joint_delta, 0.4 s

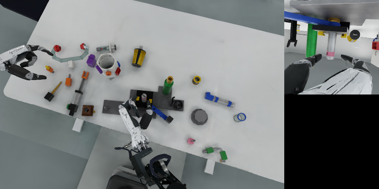R joints 25 3 20 76 122 18 -6, 396 55 84, 96 -6 -27, 3 99 -11, 39, tips 0 98 197, -1 167 206, -11 117 143, -31 122 144, -48 129 144. L joints -26 73 -25 -74 40 -14 -31, 375 379 178, 21 -92 -34, 97 25 -6, 76, tips 25 82 197, 27 182 208, 31 119 145, 49 121 142, 66 128 140. Camera 241 -21 760, 25 12 -96, 36 -93 -2

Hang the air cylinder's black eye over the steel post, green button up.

R502484462548511548511507t500500500i500500500 L500500500500500500500499t500499500i500500500r500500500
